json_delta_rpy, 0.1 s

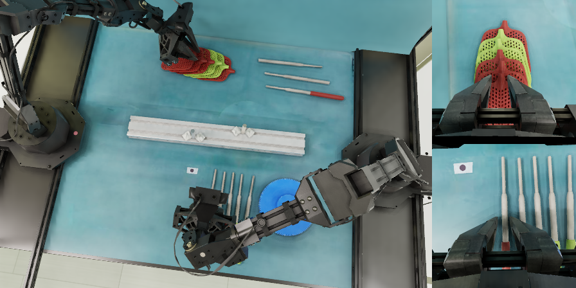R -152 -9 17, 57 -5 -82, -6 -100 1, 18. L 291 82 43, -10 -71 -70, -99 13 1, 20. Camera -239 -27 897, 29 2 -96, 11 -99 1

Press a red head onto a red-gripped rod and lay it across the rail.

{"right": {"position": {"x": -0.1, "y": 0.4, "z": 0.1}, "grip": 0.29}, "left": {"position": {"x": -0.2, "y": 0.1, "z": -0.6}, "rotation": {"roll": 0.1, "pitch": 0.2, "yaw": 0.0}, "grip": 0.32}}
